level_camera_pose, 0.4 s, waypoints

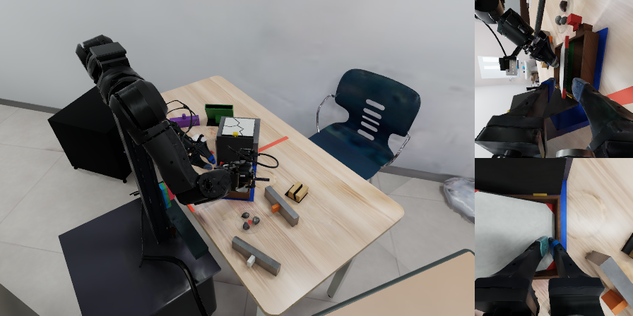R 27 789 729, 7 81 58, 99 -1 -11, 0. L -93 747 768, 78 37 -50, -41 91 3, 26. Camera 825, 0 68 73, 100 0 0
R507697432507581558599499489000 L477687442578537450459591503026

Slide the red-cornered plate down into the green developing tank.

L480689440578537449459591503024
